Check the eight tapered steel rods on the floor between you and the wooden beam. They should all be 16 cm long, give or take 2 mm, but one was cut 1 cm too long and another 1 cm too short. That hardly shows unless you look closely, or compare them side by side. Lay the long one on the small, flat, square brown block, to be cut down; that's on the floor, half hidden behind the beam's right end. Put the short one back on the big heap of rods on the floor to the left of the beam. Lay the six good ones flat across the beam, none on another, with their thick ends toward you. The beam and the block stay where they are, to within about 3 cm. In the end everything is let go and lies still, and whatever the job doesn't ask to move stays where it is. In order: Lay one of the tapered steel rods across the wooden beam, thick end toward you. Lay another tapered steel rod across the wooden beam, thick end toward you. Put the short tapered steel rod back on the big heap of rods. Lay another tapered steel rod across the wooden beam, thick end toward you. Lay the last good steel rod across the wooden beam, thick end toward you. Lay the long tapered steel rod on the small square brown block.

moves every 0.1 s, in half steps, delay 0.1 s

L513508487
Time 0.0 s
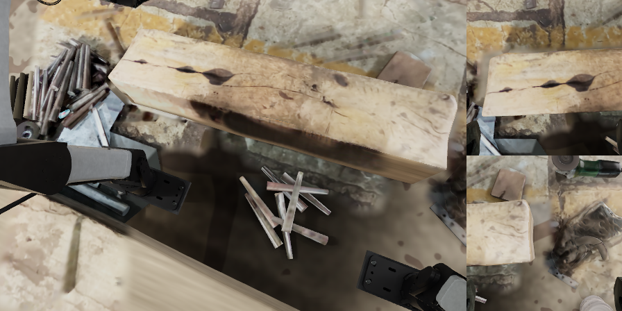C575 R603599284518587546594499465098 L438602348518588543594498466098

L524516477
L554534448496498501491
L574542424496496501491
L593552405494492502487
L595560400493484504491
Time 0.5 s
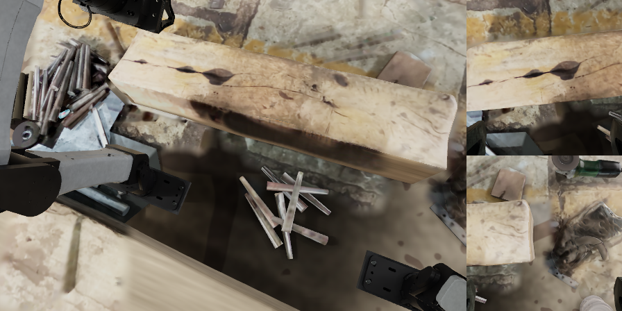C575 R603599284518587546594499465098 L452610336519591536591497459086

L595566405491478505487
L594570409489472506491
L593570412487468506487
L597574412487468506491
L599580412485468507488
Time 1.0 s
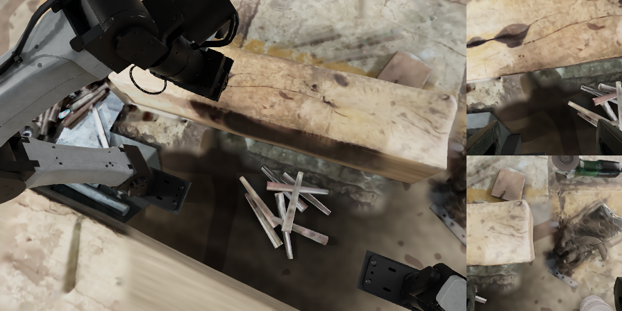C575 R603599284518587546594499465098 L475625312513596526591499458065

L598584410485470507492
L598588410485472505487
L600592407485476505491
L600600407484478503492
L600606407484482501500
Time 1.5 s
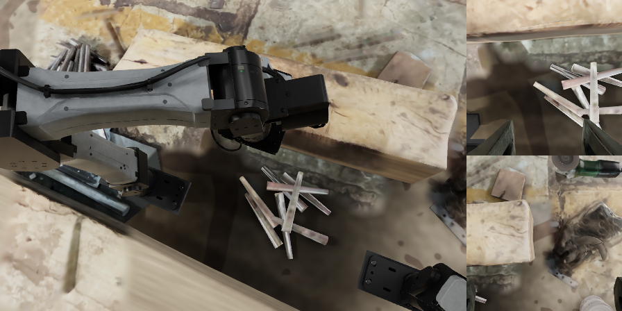C575 R603599284518587546594499465098 L496644292504598517594502465048

L596616415483484499500
L593622420482486498500
L578628436484486497500
L565632449486488496500
L542604469492492494500
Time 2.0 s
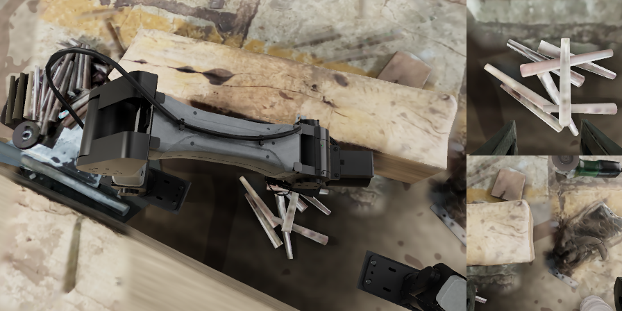C575 R603599284518587546594499465098 L511671278500600508595502470047

L521582482495494497500
L506546492
L501524496
L492514496
L484512497500498506500
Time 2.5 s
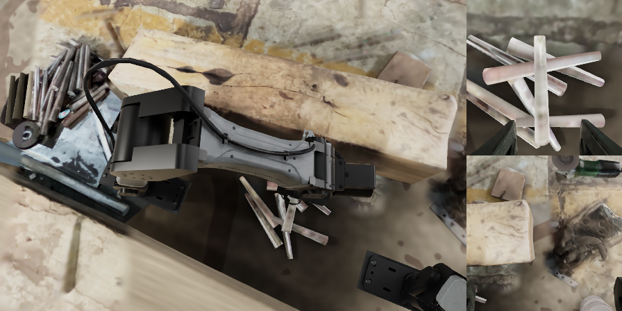C575 R603599284518587546594499465098 L516679276505600506596496472047

L480512498501498508500
L478512499501500510500
L482510498501500508500
L483508499501500508500
L485506501501500508500
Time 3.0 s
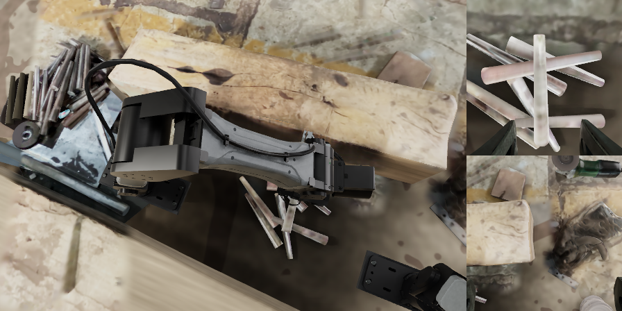C575 R603599284518587546594499465098 L515681275504600506596498472047

L488504502
L494502500
hold
hold
L504498501
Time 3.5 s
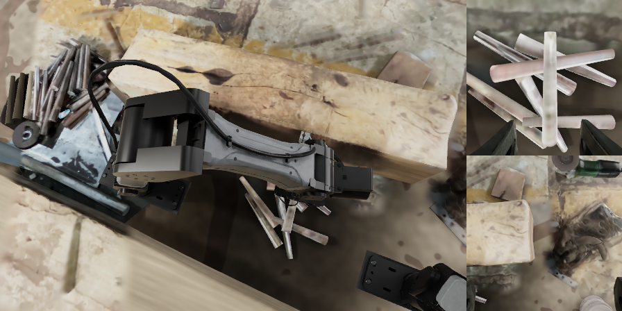C575 R603599284518587546594499465098 L513681275501600506596501472047

L504498501
L504498501
L504498501
L504498501
L504498501
L504498501
L502510489
L500524475
L499546460501500496500
L497566453
L495582466
L499590479503496495500
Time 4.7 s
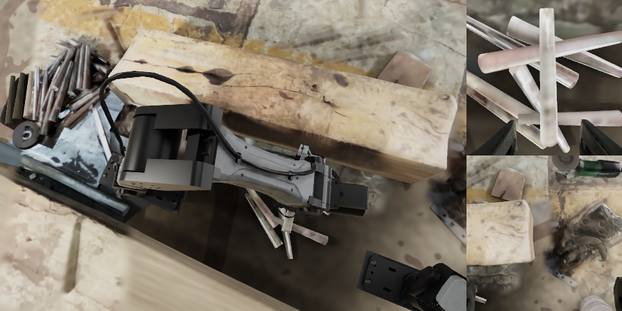C575 R603599284518587546594499465098 L512690268499600506595502470047

L506580494502496493500
L511566501501496491500
L513548502501496491500
L513538502501498491500
L508528504502498493492
